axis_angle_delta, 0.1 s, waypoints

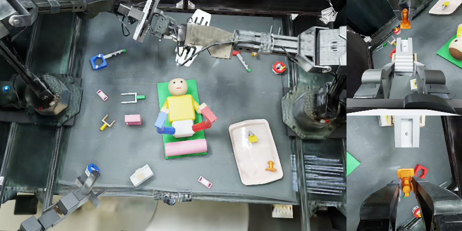R 152 -34 203, 48 -11 -87, 79 -36 49, 12. L 215 46 166, -9 -87 -48, -79 36 -50, 31. Camera -292 25 909, 28 0 -96, 5 -100 1

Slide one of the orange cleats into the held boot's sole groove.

right position: 0.7 0.6 -0.2; rotation: -0.61 -0.30 -0.74 1.3; gripper: 0.0
left position: 0.0 0.0 -0.1; rotation: 0.82 -0.57 0.08 0.2; gripper: 0.0
